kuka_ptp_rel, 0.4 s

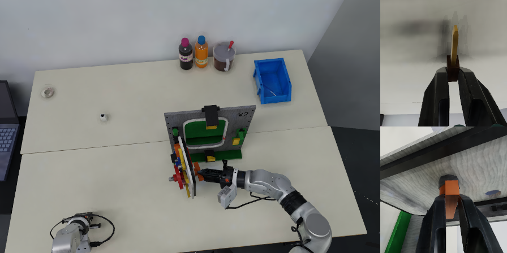R joints -62 -59 61 14 5 -44 15, 325 -14 184, 26 94 -20, 39 8 92, 11. L joints -18 88 -33 14 96 -34 11, 267 373 22, 51 2 -86, -2 100 1, 9. Camera 79 22 1017, 44 -2 -90, -8 -100 -2

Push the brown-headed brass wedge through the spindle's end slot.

R: GRIP(0.0)
L: PTP_REL {A1 5.78, A2 10.20, A3 5.34, A4 -8.93, A5 -11.29, A6 6.27, A7 4.39}
L: GRIP(0.0)
